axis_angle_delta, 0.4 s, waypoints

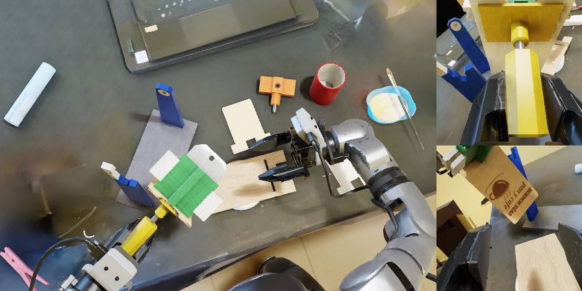R 264 -143 140, 26 96 -3, 89 -25 -37, 57. L 245 87 199, 40 -86 -31, -91 -32 -28, 26. Camera 96 35 979, 26 -15 -95, -49 -87 0

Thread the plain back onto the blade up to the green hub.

right position: 0.3 -3.3 -2.8; rotation: -0.98 -0.14 0.14 17.9; gripper: 5.0
left position: -1.9 0.2 -1.1; rotation: -0.35 0.93 0.08 20.4; gripper: 0.0
